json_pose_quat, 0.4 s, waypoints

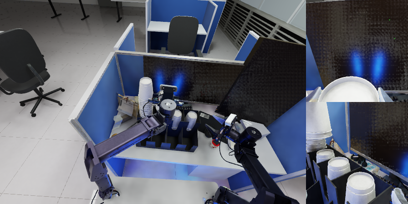R 337 -247 290, 65 76 -1, 76 -65 -2, 88. L 410 21 412, 100 -2 -5, -2 -100 -5, 61. Camera -83 69 869, 68 3 -74, 7 -100 3
{"right": {"position": [0.337, -0.247, 0.290], "rotation": [0.299, -0.647, -0.291, -0.638], "gripper": 0.088}, "left": {"position": [0.410, 0.021, 0.412], "rotation": [0.014, -0.723, 0.026, -0.690], "gripper": 0.061}}

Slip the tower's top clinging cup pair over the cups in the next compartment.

{"right": {"rotation": [0.298, -0.648, -0.290, -0.639]}, "left": {"position": [0.420, 0.029, 0.315], "rotation": [-0.001, -0.716, 0.015, -0.698], "gripper": 0.056}}
